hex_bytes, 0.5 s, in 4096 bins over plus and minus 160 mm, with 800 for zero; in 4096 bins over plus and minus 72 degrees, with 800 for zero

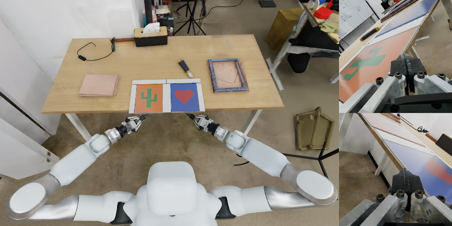R 85 880 568, -77 11 63, 50 -50 71, 0. L -139 878 562, 75 11 65, 52 50 -69, 0. Camera 886, -1 84 55, 100 2 0

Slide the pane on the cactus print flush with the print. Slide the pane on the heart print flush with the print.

7EE83382C800800800FFF7E77CB8348017FC7FEFFF
